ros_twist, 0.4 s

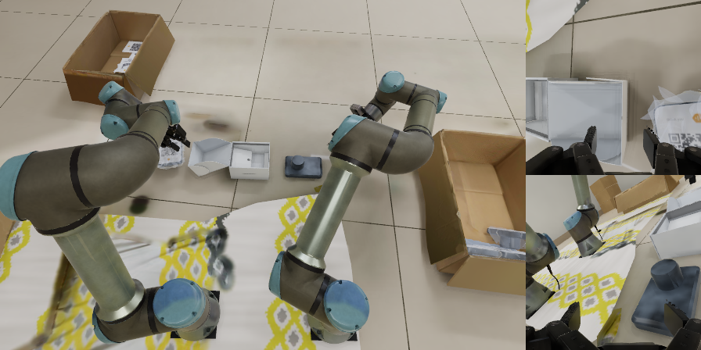R 566 -274 109, -65 69 -31, 74 48 -47, 88. L 569 319 120, -2 -53 -85, 2 84 -53, 53. Camera -126 -11 1005, 54 2 -84, 2 -100 -1

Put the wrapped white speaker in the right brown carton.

right_twist: {linear: {x: 0.000, y: 0.000, z: 0.000}, angular: {x: 0.00, y: 0.00, z: 0.00}}
right_gripper: {position: 0.088}
left_twist: {linear: {x: -0.001, y: 0.003, z: 0.009}, angular: {x: 0.00, y: 0.00, z: 0.00}}
left_gripper: {position: 0.053}
